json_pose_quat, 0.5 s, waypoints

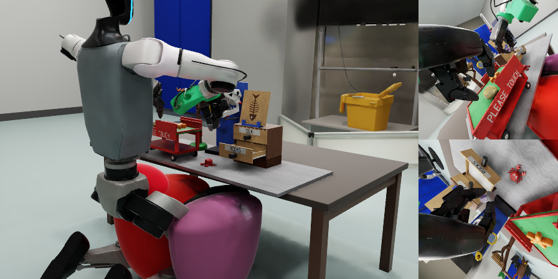R 322 -30 137, 31 -24 -92, 33 93 -13, 17, tips 5 74 131, 3 101 124, -42 41 60. L 245 192 158, 49 7 -87, -15 99 0, 51, tips 1 -54 132, -3 -115 128, -42 -40 59. Camera -521 -933 352, 66 72 -20, 74 -67 0
{"right": {"position": [0.322, -0.030, 0.137], "rotation": [0.174, 0.155, 0.968, -0.096], "gripper": 0.017, "thumb": [0.005, 0.074, 0.131], "index": [0.003, 0.101, 0.124], "middle": [-0.042, 0.041, 0.060]}, "left": {"position": [0.245, 0.192, 0.158], "rotation": [0.258, -0.071, 0.963, 0.019], "gripper": 0.051, "thumb": [0.001, -0.054, 0.132], "index": [-0.003, -0.115, 0.128], "middle": [-0.042, -0.040, 0.059]}}

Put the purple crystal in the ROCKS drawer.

{"right": {"position": [0.354, -0.122, 0.118], "rotation": [0.327, 0.061, 0.931, -0.152], "gripper": 0.000}, "left": {"rotation": [0.257, -0.071, 0.964, 0.018], "gripper": 0.057, "thumb": [0.001, -0.055, 0.132]}}
